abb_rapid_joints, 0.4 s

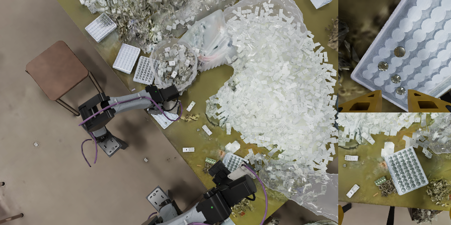R joints -13 76 99 -83 -7 -11, 276 -272 321, 51 1 -86, 1 -100 -1, 93. L joints -18 98 61 -48 -2 36, 292 141 43, 8 1 -100, -81 -58 -7, 19. Camera 136 -95 1357, 13 14 -98, 73 -69 0
T_ROB_R: MoveAbsJ [-12.7,76.2,98.7,-82.5,-7.0,-11.2], vmax, fine, tool0;
T_ROB_R: g_MoveTo 93.0;
T_ROB_L: MoveAbsJ [-18.2,98.4,60.6,-48.2,-2.2,36.0], vmax, fine, tool0;
T_ROB_L: g_MoveTo 19.0;

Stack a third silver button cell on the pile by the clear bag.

T_ROB_L: MoveAbsJ [-17.7,99.6,60.6,-46.5,-1.9,37.0], vmax, fine, tool0;
T_ROB_L: g_MoveTo 18.2;
